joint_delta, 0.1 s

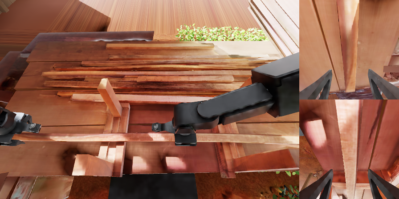R joints -64 26 117 -114 -55 -13 81, 362 -105 116, 1 -22 -97, 100 -3 2, 62. L joints 66 -78 -111 90 13 -44 -19, 359 506 106, 0 9 -100, -100 3 0, 62. Torso joints 31. Base. Camera 219 27 618, 50 0 -86, 1 -100 0

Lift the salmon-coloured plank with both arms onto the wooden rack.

R465508482453477492526501 L540468519535510445485501 B500500500
